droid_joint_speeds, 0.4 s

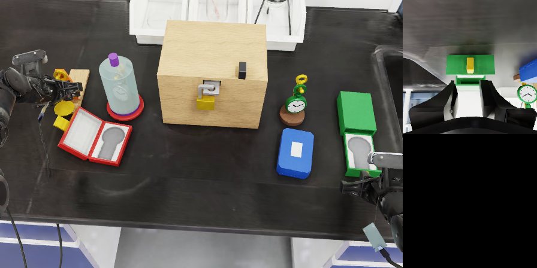R joints -9 108 -45 -19 -18 14, 447 -357 62, 79 -4 -61, 5 100 0, 25. L joints 11 146 -129 -23 45 14, 627 368 60, 59 -16 -79, -7 96 -25, 50. Camera 17 -17 816, 56 4 -82, 7 -100 0

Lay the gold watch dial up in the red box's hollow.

[0.00, 0.00, 0.00, 0.00, 0.00, 0.00, 0.72, 0.00, 0.00, -0.01, 0.00, 0.01, -0.01, 0.53]
